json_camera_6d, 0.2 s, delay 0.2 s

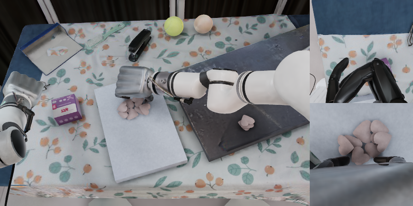R -50 -14 826, 5 49 87, -97 -17 16, 44, tips -14 92 126, -24 130 141, -27 82 85, -45 82 84, -55 84 61. L -338 19 756, -4 61 79, 7 -79 61, 53, tips 32 87 125, 48 131 135, 39 81 78, 58 80 75, 65 81 53. Camera 740, -7 -50 -86
{"right": {"position": [-0.050, -0.014, 0.826], "rotation": [-0.224, 0.852, -0.473, -0.973, -0.169, 0.156], "gripper": 0.044, "thumb": [-0.014, 0.092, 0.126], "index": [-0.024, 0.130, 0.141], "middle": [-0.027, 0.082, 0.085], "ring": [-0.045, 0.082, 0.084], "little": [-0.055, 0.084, 0.061]}, "left": {"position": [-0.338, 0.019, 0.756], "rotation": [-0.997, -0.082, 0.009, 0.070, -0.788, 0.612], "gripper": 0.053, "thumb": [0.032, 0.087, 0.125], "index": [0.048, 0.131, 0.135], "middle": [0.039, 0.081, 0.078], "ring": [0.058, 0.080, 0.075], "little": [0.065, 0.081, 0.053]}}

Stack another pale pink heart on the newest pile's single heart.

{"right": {"position": [-0.049, -0.012, 0.829], "rotation": [-0.219, 0.853, -0.473, -0.974, -0.165, 0.154], "gripper": 0.015, "thumb": [-0.013, 0.096, 0.121], "index": [-0.024, 0.124, 0.139], "middle": [-0.027, 0.082, 0.085], "ring": [-0.045, 0.082, 0.084], "little": [-0.055, 0.084, 0.062]}, "left": {"position": [-0.339, 0.019, 0.756], "rotation": [-0.996, -0.083, 0.010, 0.072, -0.788, 0.612], "gripper": 0.055, "thumb": [0.031, 0.087, 0.124], "index": [0.048, 0.130, 0.135], "middle": [0.039, 0.081, 0.078], "ring": [0.058, 0.080, 0.075], "little": [0.065, 0.081, 0.053]}}
